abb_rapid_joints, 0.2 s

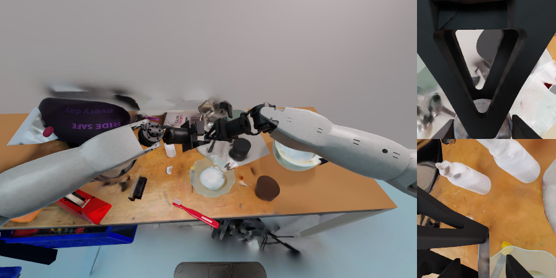R joints -64 -46 73 111 -133 -33 -32, 544 50 175, 22 75 -63, 41 -65 -64, 30. L joints 56 63 -70 -117 33 14 26, 543 69 169, 36 -80 -49, -88 -12 -45, 39. Torso joints -457. Base. Head 0 48. Camera 157 58 598, 66 0 -75, 0 -100 0
T_ROB_R: MoveAbsJ [-64.0,-45.5,73.0,111.3,-133.3,-33.5,-31.7], vmax, fine, tool0;
T_ROB_R: g_MoveTo 29.6;
T_ROB_L: MoveAbsJ [56.0,63.1,-70.0,-116.9,33.3,14.0,26.1], vmax, fine, tool0;
T_ROB_L: g_MoveTo 38.6;
Set_torso [-457.2];
Set_base [0.0,0.0,0.0];
Set_head [0.0,48.5];

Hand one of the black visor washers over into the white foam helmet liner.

T_ROB_R: MoveAbsJ [-63.7,-45.1,73.3,111.0,-132.9,-33.5,-31.7], vmax, fine, tool0;
T_ROB_R: g_MoveTo 22.8;
T_ROB_L: g_MoveTo 27.7;
